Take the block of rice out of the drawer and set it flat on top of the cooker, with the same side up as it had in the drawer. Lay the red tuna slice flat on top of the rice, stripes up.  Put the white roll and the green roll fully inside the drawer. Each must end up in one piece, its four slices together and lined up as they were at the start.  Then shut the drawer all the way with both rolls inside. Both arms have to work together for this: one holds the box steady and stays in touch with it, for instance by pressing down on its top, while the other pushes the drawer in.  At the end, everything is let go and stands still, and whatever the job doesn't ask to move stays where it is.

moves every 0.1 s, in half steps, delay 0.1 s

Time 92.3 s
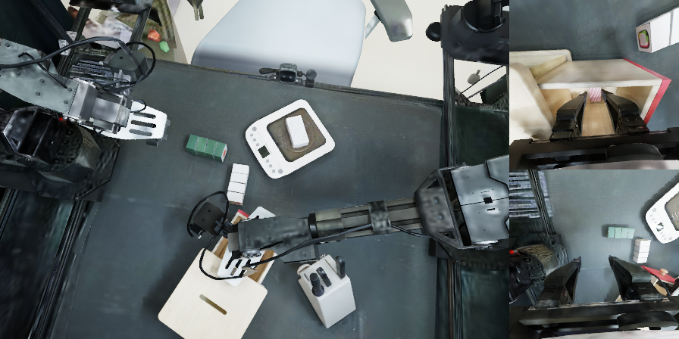C573 R449646316504597525598501479054 L501680259498600496552505585026

L502510502
L502506500
L502506500
L500506500
L500506502
hold
L502504502
hold
L500502500500500500491
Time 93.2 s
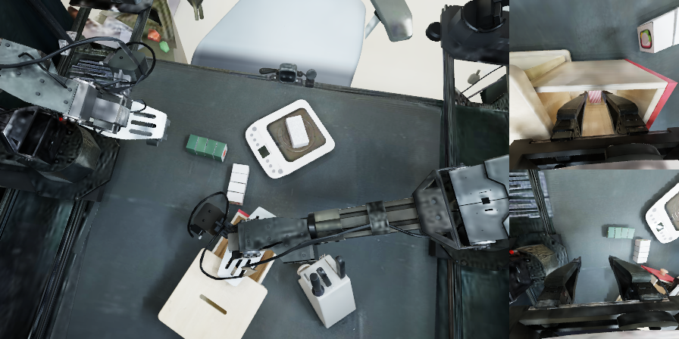C573 R449646316504597525598501479054 L501681259498600496552505585025

L500502502500500500491
L500502500500500500492
L500502500500500500493
L500502502500500500493
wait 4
L500486502
L498472502
L501454506
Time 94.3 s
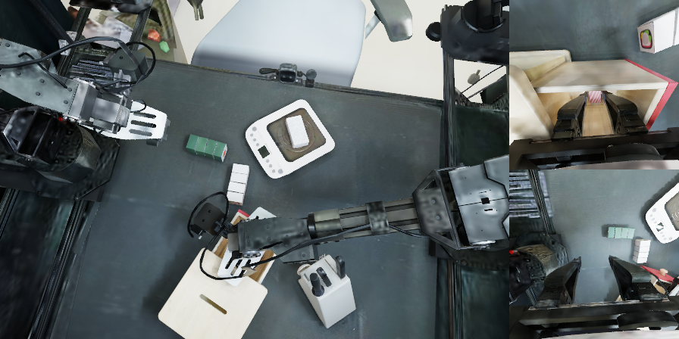C573 R449646316504597525598501479054 L501681259498600496552504585024

L497434505
L493402505
L489372508499502508490
L489346506498502510490
